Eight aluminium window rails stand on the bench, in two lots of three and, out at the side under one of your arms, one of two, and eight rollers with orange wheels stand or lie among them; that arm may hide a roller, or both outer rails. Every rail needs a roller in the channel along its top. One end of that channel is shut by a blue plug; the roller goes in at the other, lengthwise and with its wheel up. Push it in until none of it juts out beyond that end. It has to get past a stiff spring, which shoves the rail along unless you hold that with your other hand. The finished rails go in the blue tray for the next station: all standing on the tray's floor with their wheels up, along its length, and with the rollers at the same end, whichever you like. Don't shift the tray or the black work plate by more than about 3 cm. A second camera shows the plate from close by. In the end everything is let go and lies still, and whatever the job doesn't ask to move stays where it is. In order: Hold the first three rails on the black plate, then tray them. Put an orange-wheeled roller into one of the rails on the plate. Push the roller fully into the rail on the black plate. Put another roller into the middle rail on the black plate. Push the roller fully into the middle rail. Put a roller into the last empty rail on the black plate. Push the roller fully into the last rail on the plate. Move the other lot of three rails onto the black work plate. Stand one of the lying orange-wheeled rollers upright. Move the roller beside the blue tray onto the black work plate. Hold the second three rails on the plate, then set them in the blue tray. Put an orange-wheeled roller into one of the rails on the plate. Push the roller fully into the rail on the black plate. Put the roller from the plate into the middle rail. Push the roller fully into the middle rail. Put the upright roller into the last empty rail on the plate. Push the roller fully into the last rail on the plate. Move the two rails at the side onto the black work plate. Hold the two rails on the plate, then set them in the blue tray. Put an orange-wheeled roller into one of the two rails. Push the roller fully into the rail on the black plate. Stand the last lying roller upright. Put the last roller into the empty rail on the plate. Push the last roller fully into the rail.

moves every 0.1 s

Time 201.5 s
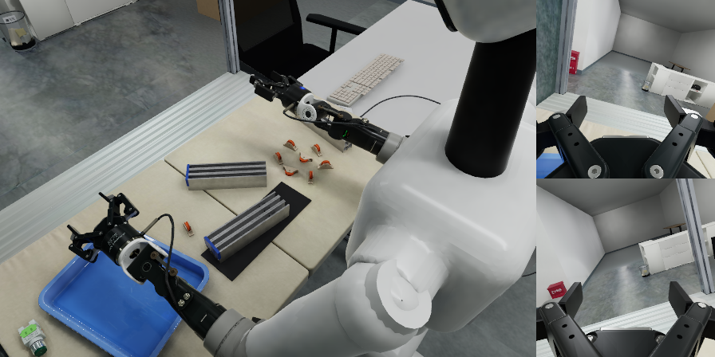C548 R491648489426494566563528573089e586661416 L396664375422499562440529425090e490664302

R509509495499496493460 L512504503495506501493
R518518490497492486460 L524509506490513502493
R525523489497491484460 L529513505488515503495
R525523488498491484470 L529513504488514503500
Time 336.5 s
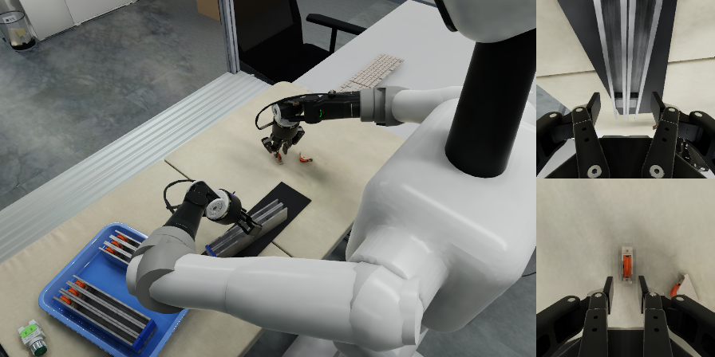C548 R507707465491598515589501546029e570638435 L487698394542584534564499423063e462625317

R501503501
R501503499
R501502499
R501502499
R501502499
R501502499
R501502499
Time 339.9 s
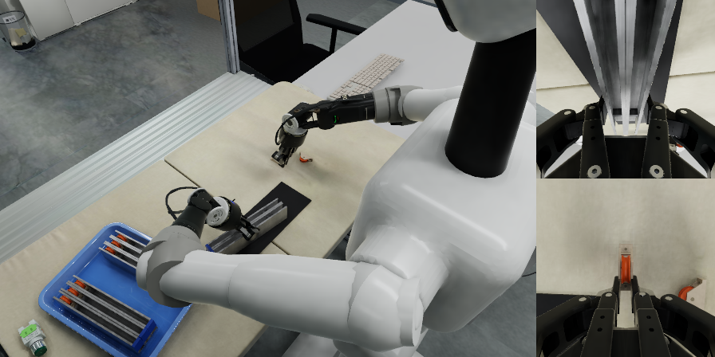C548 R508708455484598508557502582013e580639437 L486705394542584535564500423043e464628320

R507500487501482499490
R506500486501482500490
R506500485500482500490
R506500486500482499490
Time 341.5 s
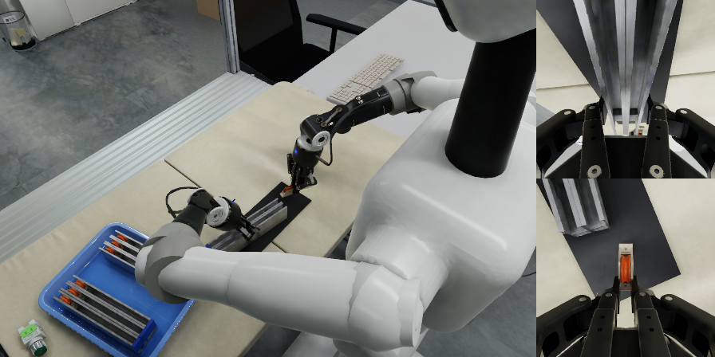C548 R514708426485598490455502589013e588634442 L486705394542584535564500423043e464626321

R501498494501491500490 L499501498
R501499492501488500490 L499501498
R501499492500489501490 L499501498
R500499495500493501490 L499501498
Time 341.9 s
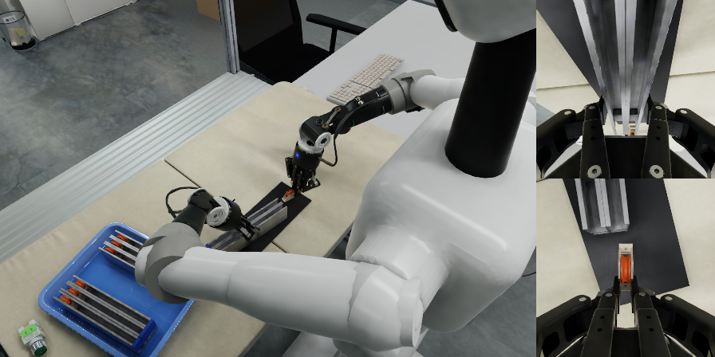C548 R514708422486598488443502582013e587633443 L486705394542584535564500423043e464626321

R499499497501495500490 L499501498
R497499495501494500490 L499501498
R495499494501494500490 L499501498
R495499495501494500490 L499501498
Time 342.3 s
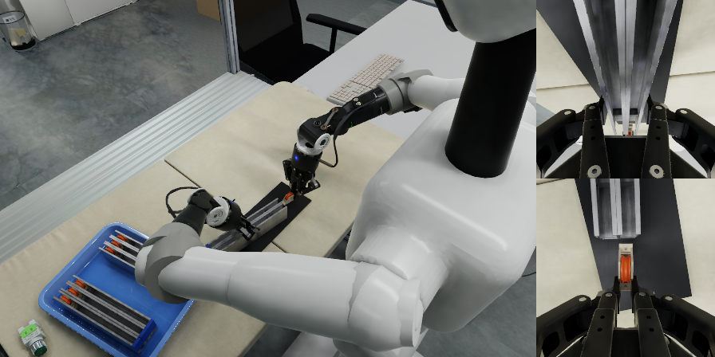C548 R513708420487598487436502577013e585633442 L486705394542584535564500423043e464626321

R497499498500496500490 L499501498
L499501498
L499501498
L499501498
L499501498
L499501498
L499501498
L499501498
L499501498
L499501498
L499501498
L499501498
L499501498
L499501498
R499500502 L499501498
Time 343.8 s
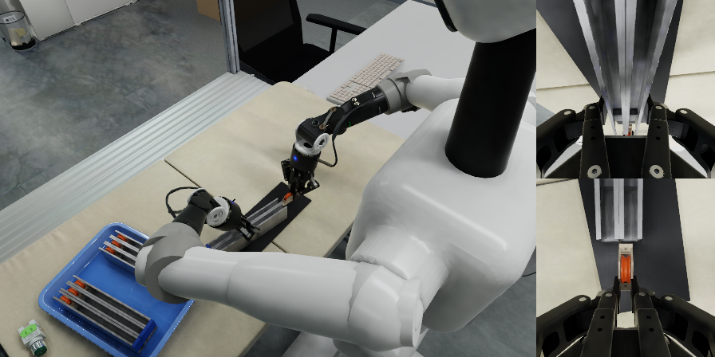C548 R513708419488598487435502576013e584633442 L486705394542584535564500423043e464626321

R498501504500499500490 L499501498
R496500500 L499501498
R494500496 L499501498
R493500495 L499501498
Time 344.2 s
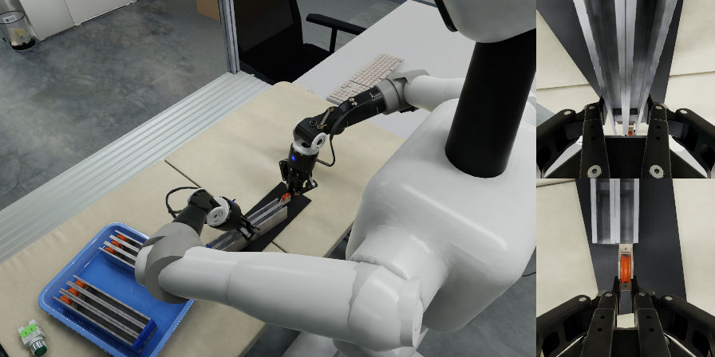C548 R511708419488598487434502575013e583633442 L486705394542584535564500423043e464626321

R496500497 L499501498
R498500499 L499501498
R500500500 L499501498
L499501498
L499501498
L499501498
L499501498
L499501498
L499501498
L499501498
L499501498
L499501498
L499501498
L499501498
R496501497 L499501498
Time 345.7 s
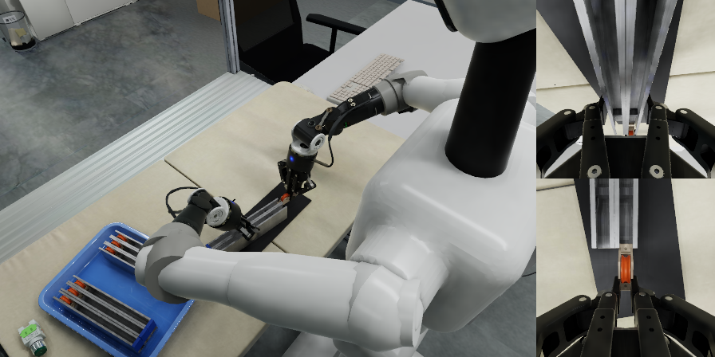C548 R510708419488598487434502575013e581633441 L486705394542584535564500423043e464626321

R493503494 L499501498
R488503490 L499501498
R485501488 L499501498
R489500492500499500514 L499501498
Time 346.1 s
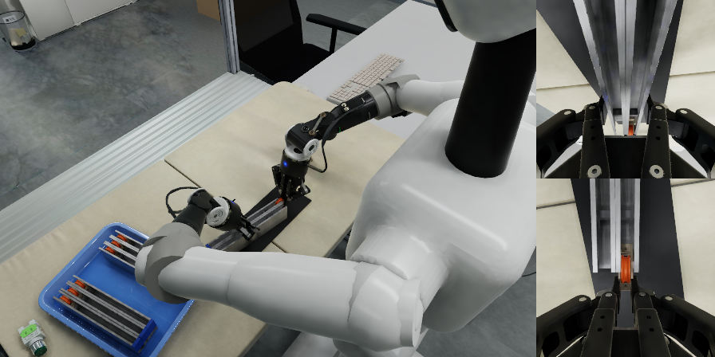C548 R506709415488598487434502575014e577634439 L486705394542584535564500423043e464626321

R496500497500500500510 L499501498
R499500501501500500507 L499501498
L499501498
L499501498
L499501498
R508503506 L499501498
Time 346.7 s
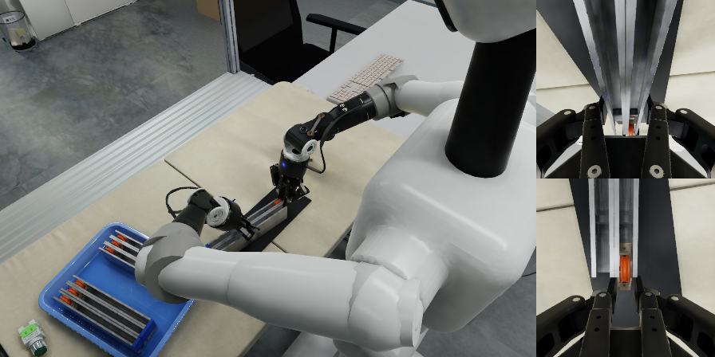C548 R506709415488598487434501575022e577634439 L486705394542584535564500423043e464626321

R515505512 L499501498
R514505512 L499501498
R506503505500501500483 L499501498
R502501500499501500483 L499501498
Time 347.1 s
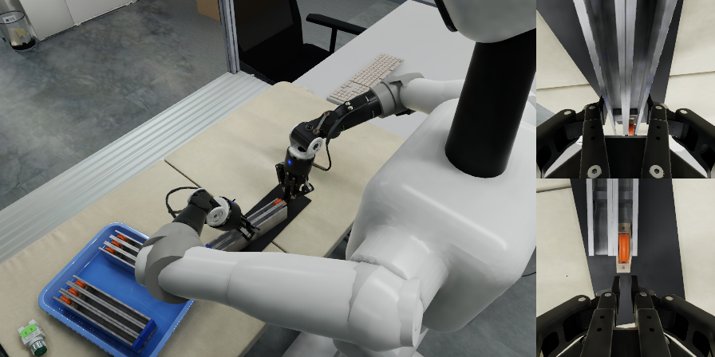C548 R509710418488598488434501575009e580634441 L486705394542584535564500423043e464626321

R502501500499501500491 L499501498
L499501498
L499501498
R500500500500500500505 L499501498
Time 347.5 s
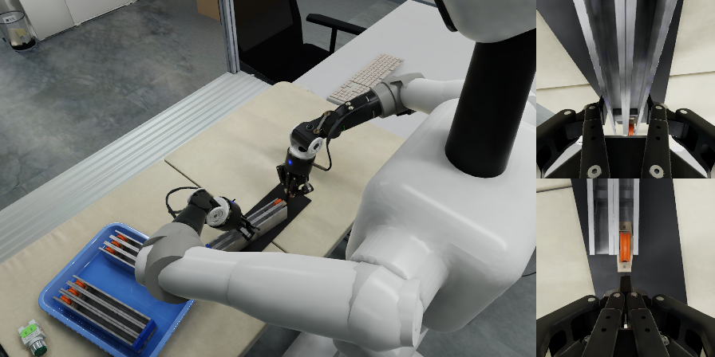C548 R509710418488598487434501575001e580634441 L486705394542584535564500423043e464626321

R500500500500500500505 L499501498
R495500496500500500505 L499501498
R491500493500500500505 L499501498
R490499492500500500505 L499501498
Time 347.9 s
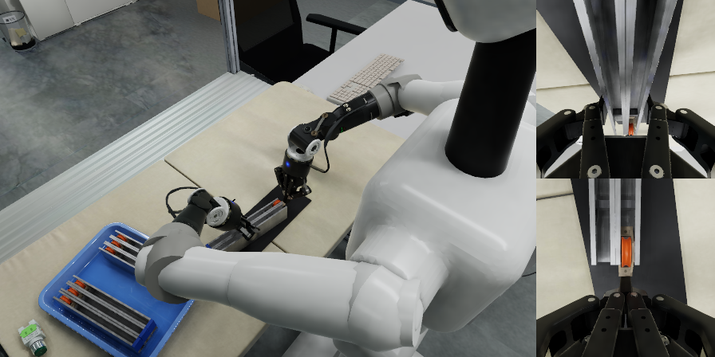C548 R507710416488598487434501575001e579635440 L486705394542584535564500423043e464626321

R492498494500501500505 L499501498
R493498496500501500505 L499501498
R493499496500500500505 L499501498
R491498494499500501505 L499501498
